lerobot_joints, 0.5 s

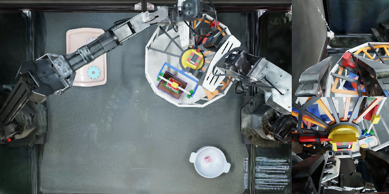R joints -37 -15 27 4 50 173, 210 -153 219, 24 41 -88, -87 50 -1, 61. L joints 34 50 -41 -76 28 82, 326 -209 201, 7 -97 -25, -100 -7 0, 40. Camera 113 0 897, -3 -1 -100, 0 -100 1
{"right_j1.pos": -36.7, "right_j2.pos": -15.5, "right_j3.pos": 26.7, "right_j4.pos": 3.8, "right_j5.pos": 50.1, "right_j6.pos": 173.0, "right_grip.pos": 98, "left_j1.pos": 33.5, "left_j2.pos": 49.9, "left_j3.pos": -41.1, "left_j4.pos": -76.3, "left_j5.pos": 28.5, "left_j6.pos": 81.9, "left_grip.pos": 64}

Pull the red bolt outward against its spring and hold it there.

{"right_j1.pos": -36.3, "right_j2.pos": -15.3, "right_j3.pos": 30.1, "right_j4.pos": 2.8, "right_j5.pos": 46.0, "right_j6.pos": 173.4, "right_grip.pos": 99, "left_j1.pos": 33.5, "left_j2.pos": 52.7, "left_j3.pos": -46.4, "left_j4.pos": -72.2, "left_j5.pos": 29.4, "left_j6.pos": 77.4, "left_grip.pos": 65}
